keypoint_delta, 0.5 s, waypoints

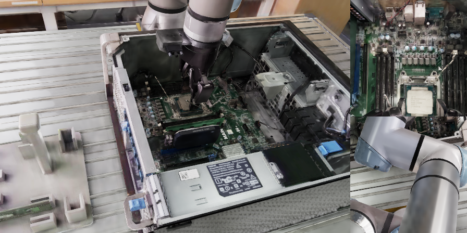R 84 458 487, 0 100 1, -30 -1 95, 52. Camera 510, 8 73 67, 99 -11 0

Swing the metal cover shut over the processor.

R500467497501500493499501502
